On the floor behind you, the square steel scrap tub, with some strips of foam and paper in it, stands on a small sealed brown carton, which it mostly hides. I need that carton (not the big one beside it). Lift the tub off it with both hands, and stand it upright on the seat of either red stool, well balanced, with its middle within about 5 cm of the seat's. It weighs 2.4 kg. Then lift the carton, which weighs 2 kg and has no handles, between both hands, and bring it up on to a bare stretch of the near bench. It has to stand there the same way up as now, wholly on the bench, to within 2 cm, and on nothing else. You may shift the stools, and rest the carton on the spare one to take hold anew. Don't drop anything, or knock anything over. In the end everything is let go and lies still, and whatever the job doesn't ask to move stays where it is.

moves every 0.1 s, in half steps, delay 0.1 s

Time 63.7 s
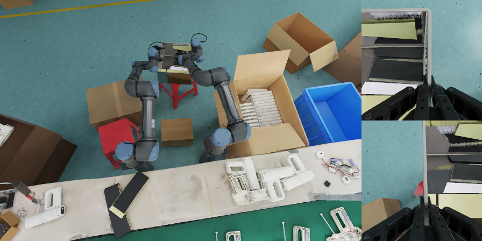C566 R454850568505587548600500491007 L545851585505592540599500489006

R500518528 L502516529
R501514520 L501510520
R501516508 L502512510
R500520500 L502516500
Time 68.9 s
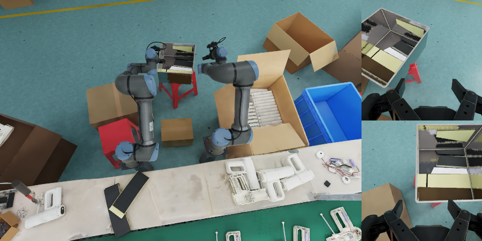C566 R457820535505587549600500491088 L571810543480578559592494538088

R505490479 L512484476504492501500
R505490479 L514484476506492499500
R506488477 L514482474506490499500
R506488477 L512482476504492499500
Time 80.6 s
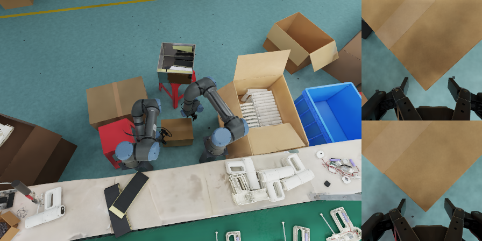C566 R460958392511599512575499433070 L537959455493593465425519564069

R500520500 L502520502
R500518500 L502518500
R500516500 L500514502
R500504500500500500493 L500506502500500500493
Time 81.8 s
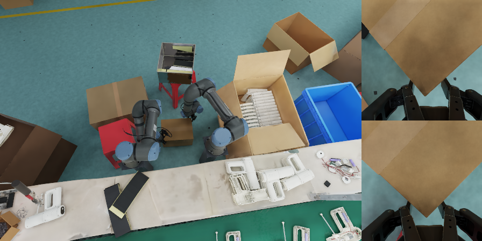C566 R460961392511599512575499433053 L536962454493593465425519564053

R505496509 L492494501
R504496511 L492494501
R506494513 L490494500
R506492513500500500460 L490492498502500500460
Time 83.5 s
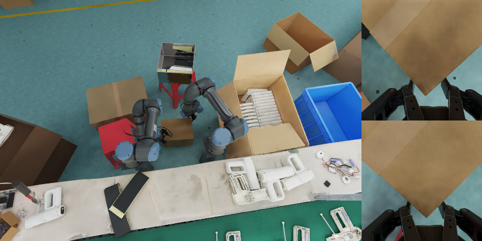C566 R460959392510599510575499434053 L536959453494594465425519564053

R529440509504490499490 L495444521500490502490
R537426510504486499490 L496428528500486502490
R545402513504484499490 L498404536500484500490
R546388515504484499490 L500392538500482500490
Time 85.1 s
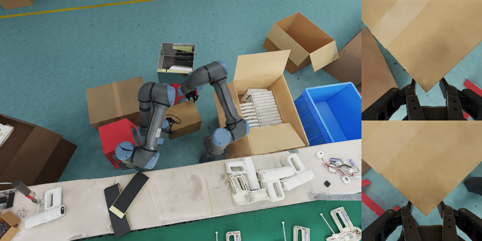C566 R481894393507599513590499456050 L537895474503594465411518542046

R506494511 L496498497
R506494511 L496498497
R504494513 L496498497
R504494513 L496498497
R504494513 L496498497
R504494511 L496498497
R508476511504498499490 L496480499498496500490
R512458512 L495462503
R517426511504494499490 L493428507500494500490
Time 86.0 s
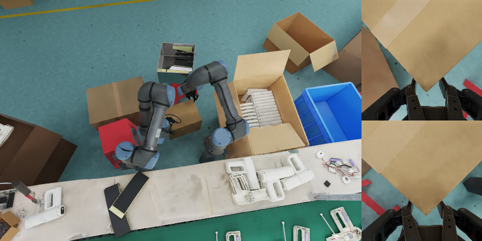C566 R481892393507599513590499456049 L538893474503594465411518541046

R519408509502494498490 L491410509500494502490
R522384503502492498490 L489388504500492502490
R522376501504492499490 L488382502498492502490
R519372493504492499490 L484376496500490500490
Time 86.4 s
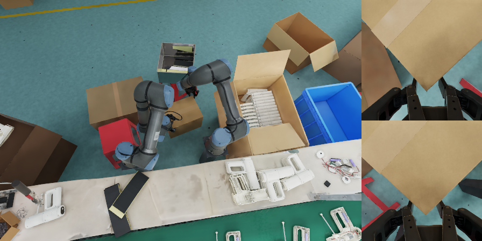C566 R484875393506599513592499460048 L537876476505594465409518537043

R518374489504492499490 L483376491500490500490
R515376480502492498490 L483380481500492500490
R514376476504492499490 L482382475498494502490
R507380467504492499490 L479386464498494502490
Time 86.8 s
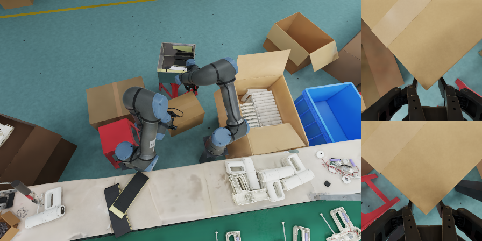C566 R486854388506599513594499465047 L535854475507594466407519532041

R504384462504494499490 L476388458498492502460
R497390453504494499490 L474394447500494500460
R494392448 L472396443500496500460
R487398443 L470402435
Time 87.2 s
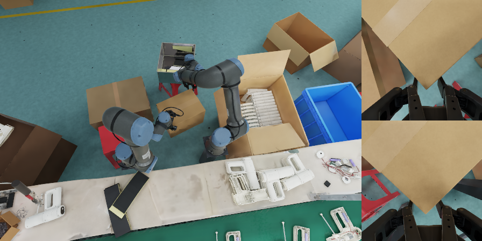C566 R486834379505599514595499469046 L531834468508594466406519529040

R483400441502498498490 L468406430498498502490
R478408434 L465412424
R476410432 L466414422
R473416429 L464418418
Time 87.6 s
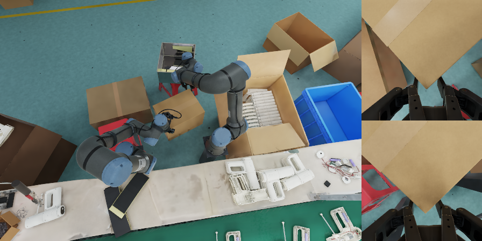C566 R482817366505599513595499470045 L526818456508594466406519527039

R471416427 L467420416
R469418424 L467424414
R469418424504502499490 L469426412500502500463
R469422424 L469426410500504500463
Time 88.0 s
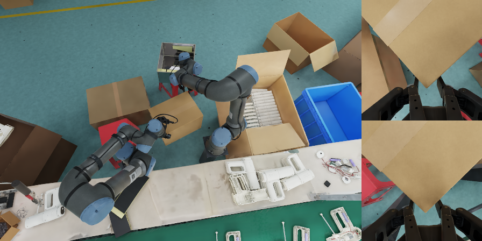C566 R476804352505599513595499470043 L521804441508594466406519528037

R470422422504504499490 L472426407500504502464
R470424422 L474428405498504502465
R472422423504504499490 L477428403498504502465
R474424423504504499490 L481428404
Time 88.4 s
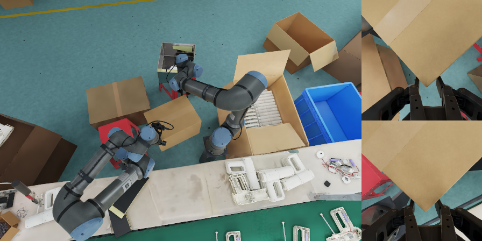C566 R470791336505599514595500468042 L517791426508594466406519530035

R476424423502506498490 L483428402500506502490
R477424424502506498490 L489428403500506502490
R481424424502506498490 L493428402498508502490
R485424425504508499490 L499428403498506502490
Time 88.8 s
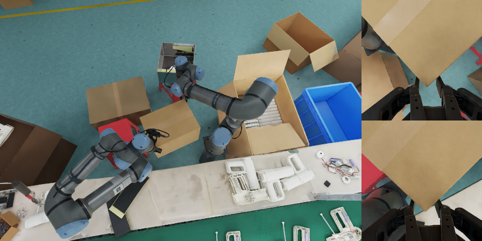C566 R465778321505599513594500465041 L515779409507594466408519533034

R489426425502508498490 L505428404498508502490
R495426428502508498490 L513426405500508502490
R499426429502508498490 L517426405498508502490
R503426430502508498490 L521428406500508502490
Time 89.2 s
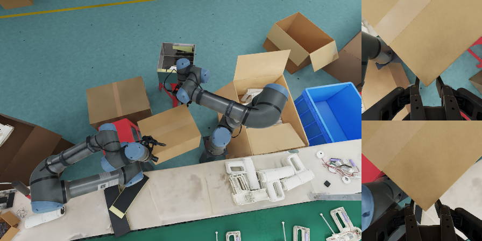C566 R463767309506599513592499461041 L516768394505594465409519537034

R505426432502508498490 L522428408498508502490
R509428431502506498490 L526428409500508502490
R509428431502506498490 L526426409498508502490
R511428429502506498490 L526426409500508502490
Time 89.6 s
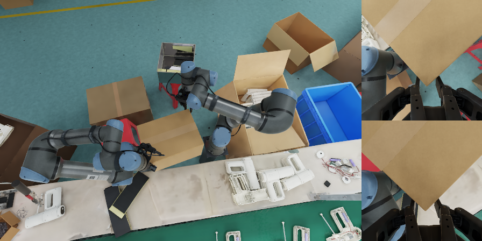C566 R463755295507599513590499456040 L521755378504594465411519541032

R513428429502506498490 L524426409498506502470
R516428426502506498490 L524426409500504502471
R516428424 L522426408498504502471
R514430423 L516430411500504502471
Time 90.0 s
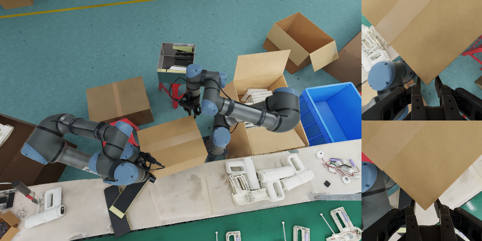C566 R465741279508599513588500452039 L527741360503594465413519545029

R513436427 L513434417
R512446437 L507444430
R510454447 L505452442
R508468465 L500466460
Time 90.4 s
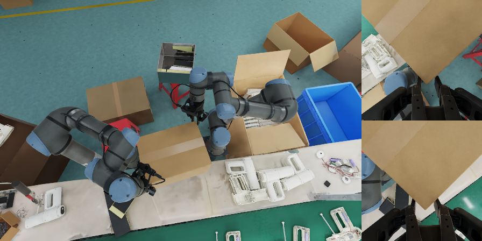C566 R467730266508599513588500452038 L529730347502594466413519546028

R506476477 L500474472
R503488492 L498486488
R502492498 L497492491
R501498504 L498496498
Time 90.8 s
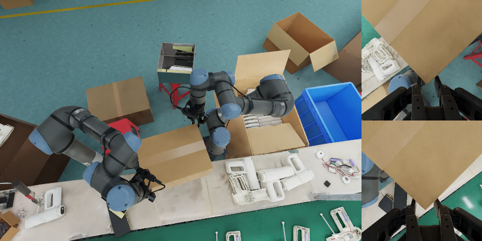C566 R468727261508599513588500452038 L530727342502594465413519546027

R503496505 L499496496
R503496505 L498496498
R503496505 L496496497
R503496505 L496496497
R503496505 L497496495
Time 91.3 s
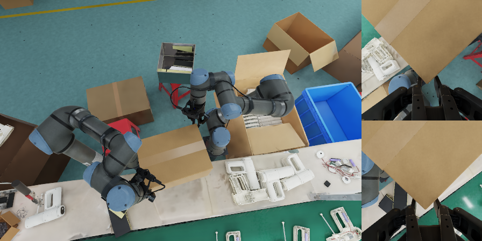C566 R468727261508599513588500452037 L530727342502594466413519546026

R503496505 L497496495
R503496505 L497496495
R503496505 L496496497
R503496505 L496496497
R505502495 L498500486
